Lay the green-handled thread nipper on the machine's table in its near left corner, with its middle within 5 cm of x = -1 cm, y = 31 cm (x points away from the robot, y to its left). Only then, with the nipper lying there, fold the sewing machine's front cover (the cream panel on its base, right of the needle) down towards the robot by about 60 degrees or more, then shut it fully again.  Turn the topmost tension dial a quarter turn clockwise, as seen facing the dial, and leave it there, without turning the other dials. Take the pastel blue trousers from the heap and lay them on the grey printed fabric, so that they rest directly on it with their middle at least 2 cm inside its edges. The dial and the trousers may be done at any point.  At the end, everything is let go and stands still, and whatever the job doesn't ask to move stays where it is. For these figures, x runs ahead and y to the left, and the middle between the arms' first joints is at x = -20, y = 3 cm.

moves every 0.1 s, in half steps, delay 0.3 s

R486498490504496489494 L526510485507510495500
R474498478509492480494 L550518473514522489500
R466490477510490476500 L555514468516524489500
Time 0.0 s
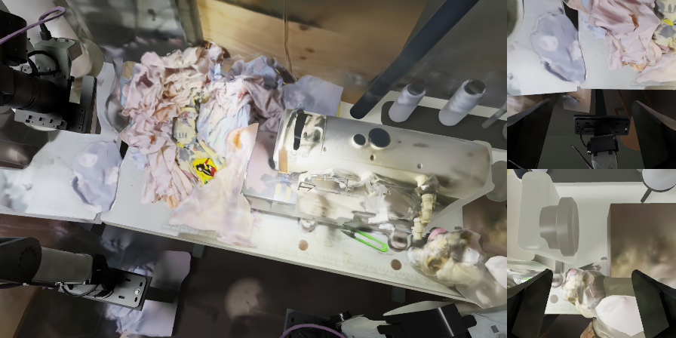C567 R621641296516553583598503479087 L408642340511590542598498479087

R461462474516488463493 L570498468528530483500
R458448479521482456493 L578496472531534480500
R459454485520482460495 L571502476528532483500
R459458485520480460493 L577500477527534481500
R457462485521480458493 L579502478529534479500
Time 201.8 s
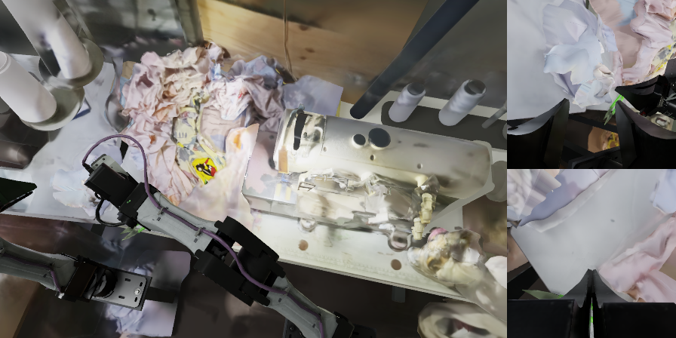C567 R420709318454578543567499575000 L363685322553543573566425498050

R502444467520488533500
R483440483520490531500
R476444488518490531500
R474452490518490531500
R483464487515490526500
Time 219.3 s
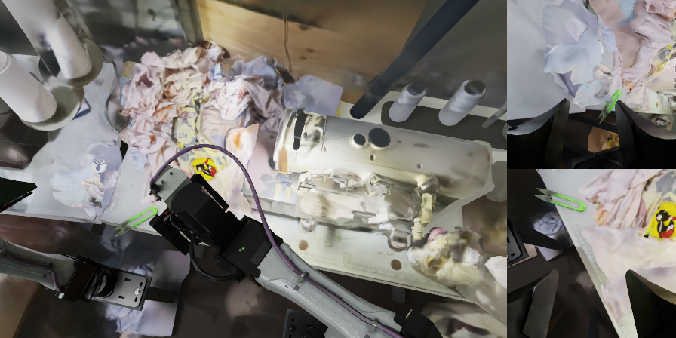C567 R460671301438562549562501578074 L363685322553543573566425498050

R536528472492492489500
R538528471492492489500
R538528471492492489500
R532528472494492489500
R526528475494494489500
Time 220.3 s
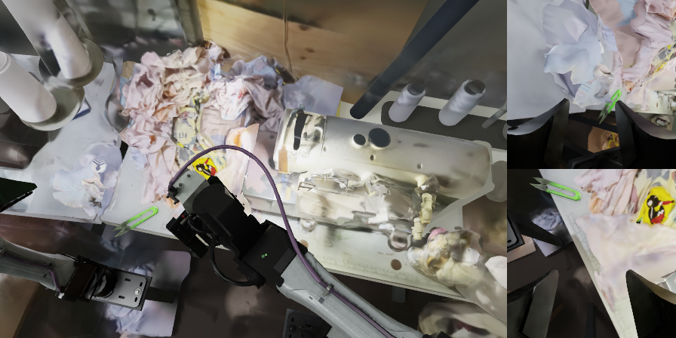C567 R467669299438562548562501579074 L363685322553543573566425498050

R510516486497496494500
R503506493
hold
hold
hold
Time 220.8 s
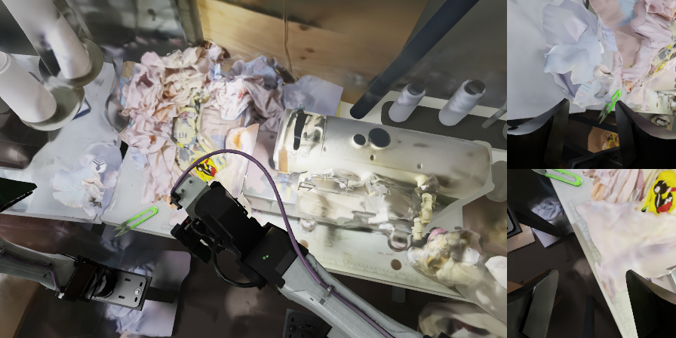C567 R469673297440566545560500580074 L363685322553543573566425498050

hold
hold
hold
hold
hold
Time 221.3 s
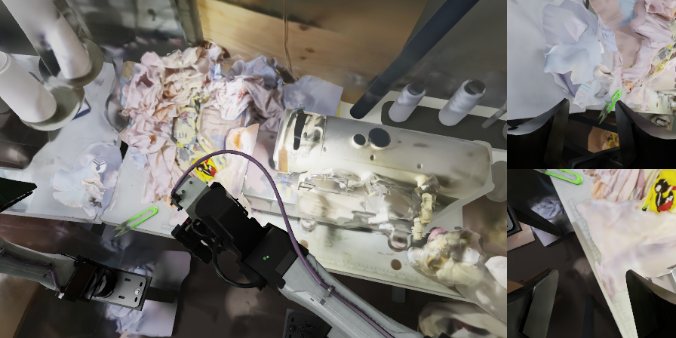C567 R469673297440566545560500580074 L363685322553543573566425498050

hold
hold
hold
hold
hold
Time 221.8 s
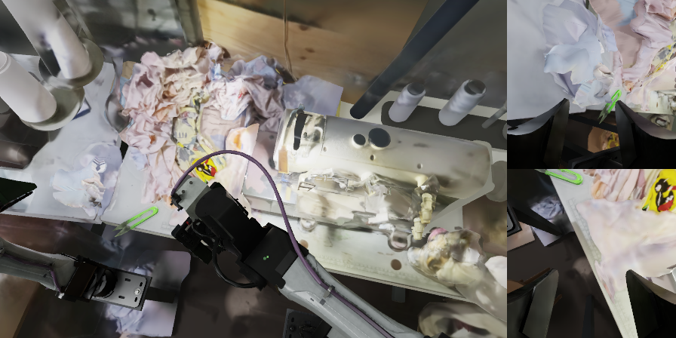C567 R469673297440566545560500580074 L363685322553543573566425498050

done
